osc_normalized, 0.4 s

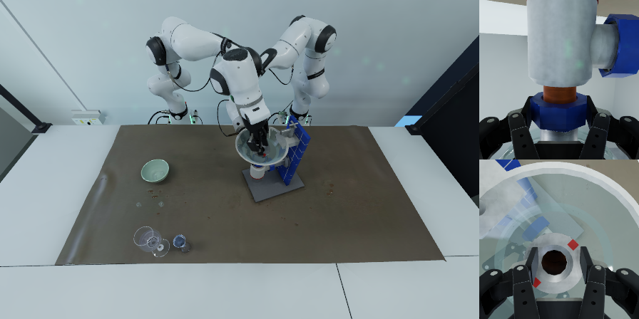R 578 75 309, 18 32 -93, 90 -44 2, 50. L 575 72 223, 93 34 -16, -34 94 -1, 63. Camera 1044 -33 878, -59 3 -81, 2 100 2

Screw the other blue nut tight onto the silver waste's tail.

[0.000, 0.000, -0.002, 0.000, 0.000, 0.000, -0.15, -0.006, 0.007, -0.011, 0.004, -0.015, 0.362, 0.48]
